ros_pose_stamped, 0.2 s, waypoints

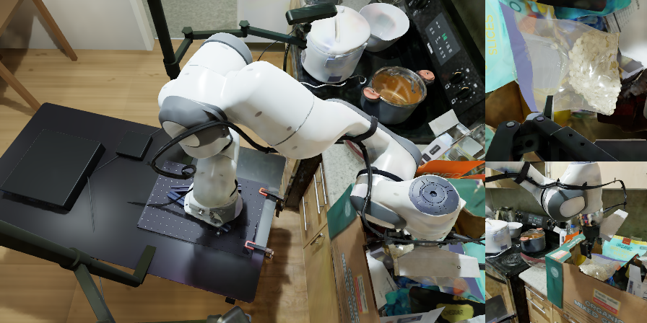R 560 -83 767, 41 6 -91, -90 -13 -41, 88. Camera 161 -354 1513, -12 47 -88, 97 24 0
pose: {position: {x: 0.5600, y: -0.0832, z: 0.7675}, orientation: {x: -0.740, y: 0.639, z: -0.136, w: 0.161}}
gripper: {position: 0.0876}

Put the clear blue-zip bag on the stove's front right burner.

pose: {position: {x: 0.5667, y: -0.0839, z: 0.7285}, orientation: {x: -0.735, y: 0.636, z: -0.149, w: 0.182}}
